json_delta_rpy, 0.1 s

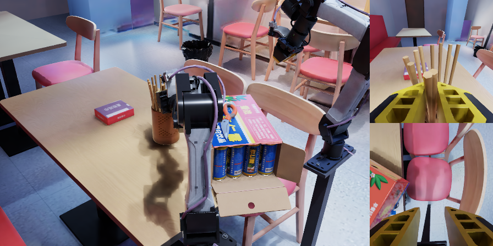R 274 -356 263, 44 -2 -90, -2 -100 1, 30. L 442 58 203, 98 -21 -7, -21 -98 4, 11. Camera -406 728 729, 64 -58 -51, -67 -74 0

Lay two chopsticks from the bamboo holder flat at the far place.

{"right": {"grip": 0.31}, "left": {"position": {"x": 0.0, "y": 0.7, "z": 5.3}, "grip": 0.00}}
